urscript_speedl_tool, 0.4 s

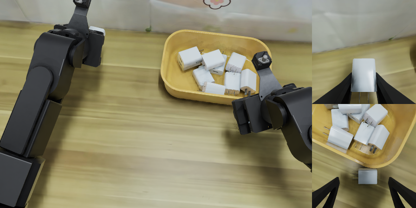R 206 683 297, -12 91 40, 95 0 30, 83. L -141 670 455, 19 74 64, 96 -1 -28, 36. Camera 763, 0 91 41, 100 0 0

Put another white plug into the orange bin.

speedl(in_tool([-0.007, 0.000, 0.014, 0.01, -0.03, -0.01]), a=5) # right
rq_move(41) # right
speedl(in_tool([0.001, 0.267, 0.006, -0.34, -0.25, 0.38]), a=5) # left
rq_move(202) # left
